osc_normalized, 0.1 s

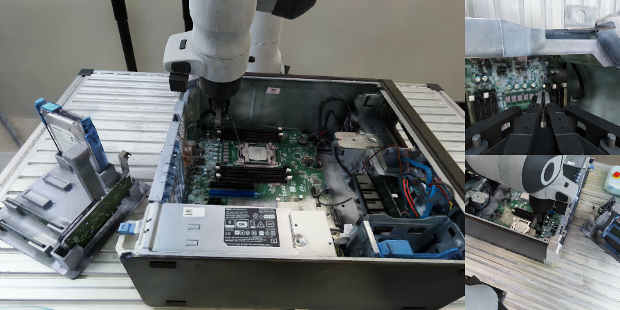R 312 2 100, -26 -10 -96, -92 -29 27, 1. Camera 753 162 459, -69 -19 -70, -32 95 5

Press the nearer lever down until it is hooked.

[-0.015, -0.003, -0.005, -0.002, 0.005, 0.001, 1.00]
